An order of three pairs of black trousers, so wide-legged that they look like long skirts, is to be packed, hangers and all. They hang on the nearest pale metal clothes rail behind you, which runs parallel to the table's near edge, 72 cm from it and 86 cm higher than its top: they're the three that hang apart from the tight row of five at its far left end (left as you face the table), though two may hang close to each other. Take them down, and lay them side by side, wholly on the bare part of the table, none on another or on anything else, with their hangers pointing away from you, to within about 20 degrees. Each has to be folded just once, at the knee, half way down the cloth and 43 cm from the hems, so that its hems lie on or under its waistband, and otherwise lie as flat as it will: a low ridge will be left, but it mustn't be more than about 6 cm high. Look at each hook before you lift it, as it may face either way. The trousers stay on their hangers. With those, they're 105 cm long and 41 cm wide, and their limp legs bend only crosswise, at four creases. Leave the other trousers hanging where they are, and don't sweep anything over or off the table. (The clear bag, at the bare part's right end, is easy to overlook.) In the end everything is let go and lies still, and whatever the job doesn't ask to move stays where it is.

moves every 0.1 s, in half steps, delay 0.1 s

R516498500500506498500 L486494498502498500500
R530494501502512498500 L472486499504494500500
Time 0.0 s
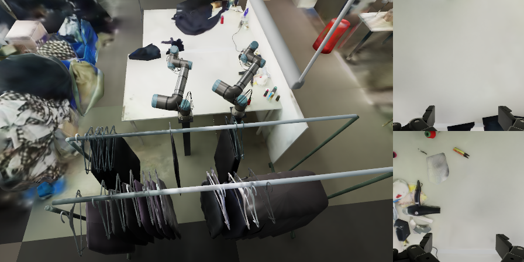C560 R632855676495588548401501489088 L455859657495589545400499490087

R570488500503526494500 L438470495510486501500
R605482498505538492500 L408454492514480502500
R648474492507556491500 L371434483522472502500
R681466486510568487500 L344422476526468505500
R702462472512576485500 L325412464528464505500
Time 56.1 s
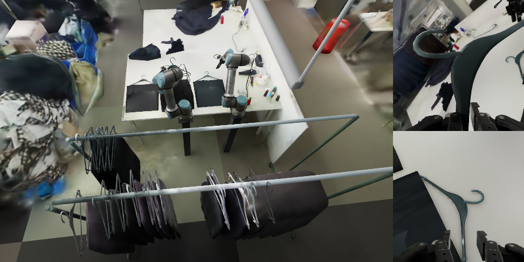C560 R575953754462591519538497593041 L428900683527539588555569453016

L483614667464500496490
L484626661462500496490
L485634653462500496490
L486644645462500496490
L486652639462500496490
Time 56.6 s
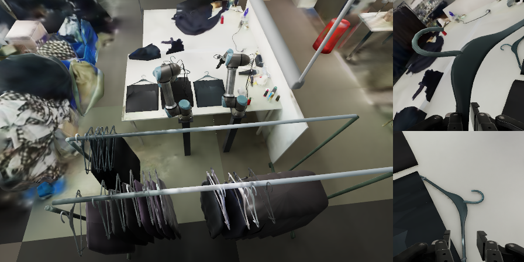C560 R575953754462591519538497593041 L426916705528553580556559442016

L487658633462500496490
L485662629462500496490
L487666619462500496490
L488670609462500496490
L491676598462500496490
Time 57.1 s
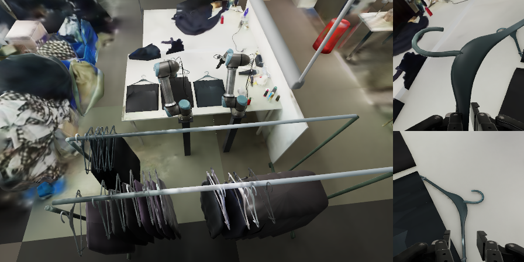C560 R575953754462591519538497593041 L423942727529568567558543431016

L492682588464500496490
L493682578464500496490
L494682570464500496490
L493676560466500496490
L494670554468502496490
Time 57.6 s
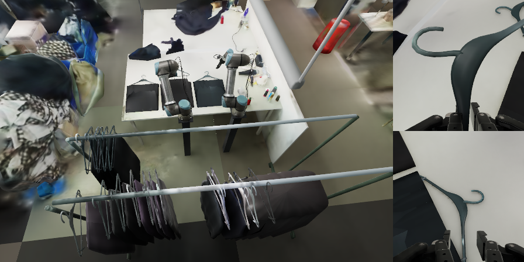C560 R575953754462591519538497593041 L422966739531578555559530425016

L495656542470502497490
L496646534472502497490
L499632524474500497490
L500622518478500498490
L501604512480500498490
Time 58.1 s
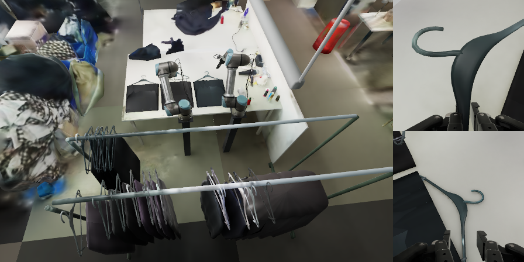C560 R575953754462591519538497593041 L421990746533585541559516421016

L499590508484500498490
L500568504488500499490
L500552502490500499490
L500534500494500499490
L500522500
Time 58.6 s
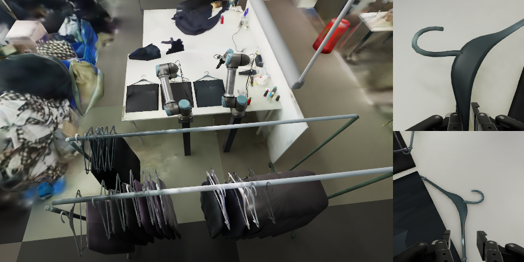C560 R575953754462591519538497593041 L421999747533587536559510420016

L500512500
L500508498
L502504498
hold
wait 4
L500500500500500500524
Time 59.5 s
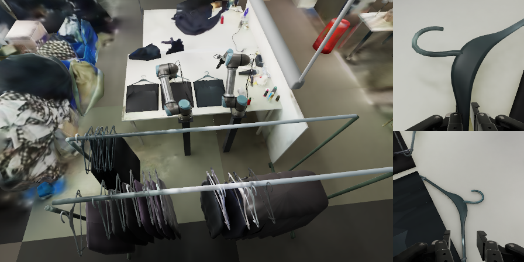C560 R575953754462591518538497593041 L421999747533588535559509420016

L500500500500500500524
L498500500500500500524
L498500500500500500524
L498500500500500500523
L498500500500500500508
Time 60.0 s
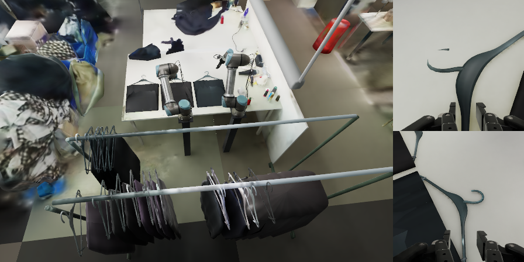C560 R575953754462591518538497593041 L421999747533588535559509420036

hold
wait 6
L498492498
L494484495
L487464487
L480444480
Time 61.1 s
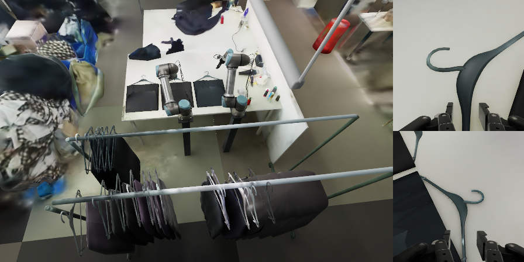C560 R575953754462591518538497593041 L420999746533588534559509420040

L473416471
L468394464
L468370462
L468352462
L474330465
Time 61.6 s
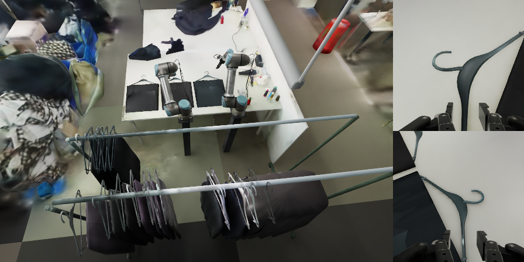C560 R575953754462591518538497593041 L417990742533588535559509420040

L478316465
L481318468
L483326470
L489356477
L490386481
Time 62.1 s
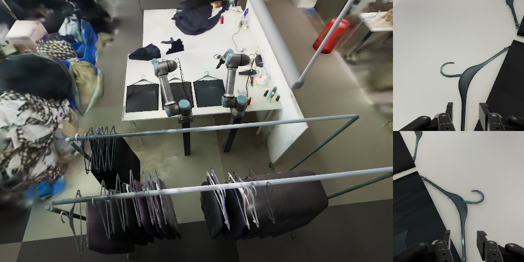C560 R575953754462591518538497593041 L413965738533588535559509420040

L495424487
L497452492
L499474494
L498484496
L500490498
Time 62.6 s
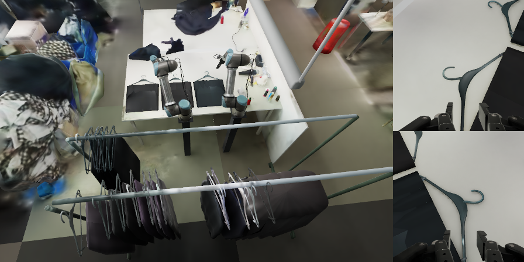C560 R575953754462591518538497593041 L412954736534588534559509420040

L500494498
L500496498
hold
hold
hold
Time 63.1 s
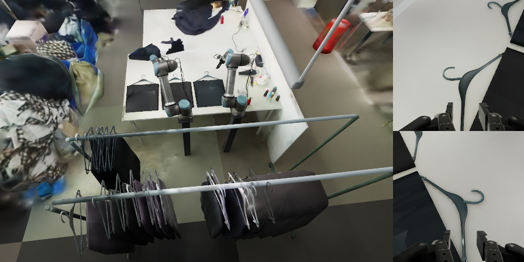C560 R575953754462591518538497593041 L412953736533588535559509420040

hold
hold
hold
hold
hold
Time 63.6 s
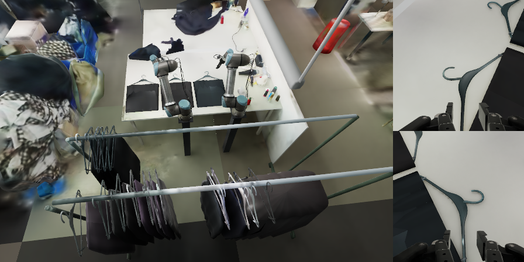C560 R575953754462591518538497593041 L412953735533588535559509420040

hold
hold
hold
hold
hold
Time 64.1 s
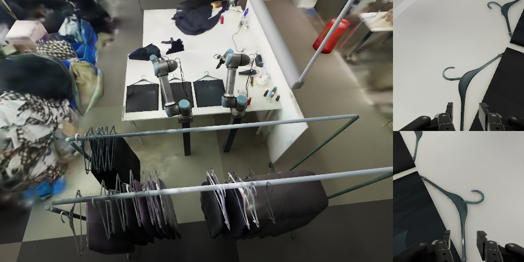C560 R575953754462591518538497593041 L412953735533588535559509420040

done
